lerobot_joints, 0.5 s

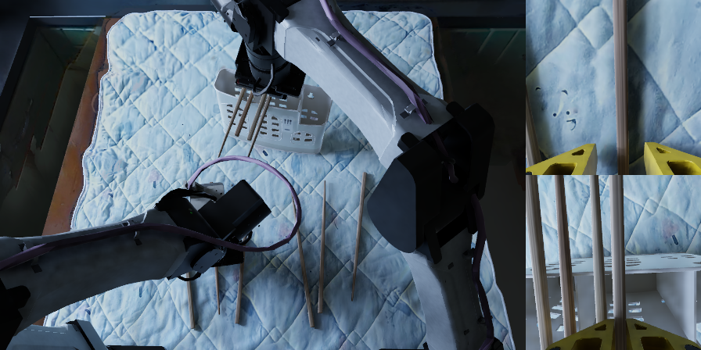R joints 36 130 131 -77 13 51, 420 -2 166, 33 -4 -94, -28 -96 -6, 5. L joints -48 87 39 -32 -15 -54, 198 99 14, 30 5 -95, 13 -99 -2, 27. Camera -1 0 698, 44 2 -90, 1 -100 -2
{"right_j1.pos": 35.9, "right_j2.pos": 129.9, "right_j3.pos": 131.0, "right_j4.pos": -76.5, "right_j5.pos": 13.3, "right_j6.pos": 50.7, "right_grip.pos": 6, "left_j1.pos": -48.3, "left_j2.pos": 87.2, "left_j3.pos": 38.8, "left_j4.pos": -32.2, "left_j5.pos": -14.8, "left_j6.pos": -54.4, "left_grip.pos": 29}

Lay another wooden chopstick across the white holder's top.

{"right_j1.pos": 35.7, "right_j2.pos": 128.9, "right_j3.pos": 128.8, "right_j4.pos": -75.4, "right_j5.pos": 13.2, "right_j6.pos": 50.6, "right_grip.pos": 3, "left_j1.pos": -48.3, "left_j2.pos": 87.2, "left_j3.pos": 38.8, "left_j4.pos": -32.2, "left_j5.pos": -14.8, "left_j6.pos": -54.4, "left_grip.pos": 30}
